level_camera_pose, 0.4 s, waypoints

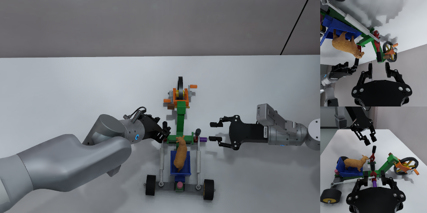R 148 923 378, -97 23 13, 11 -7 99, 31. L 1 896 383, 44 79 43, -71 2 70, 32. Camera 1052, 0 90 44, 100 0 0
R537731344403523513511493599031 L500724346544579543429502570032

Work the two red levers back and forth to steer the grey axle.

R528732345404525511509490599032 L502731349552576539432509573032
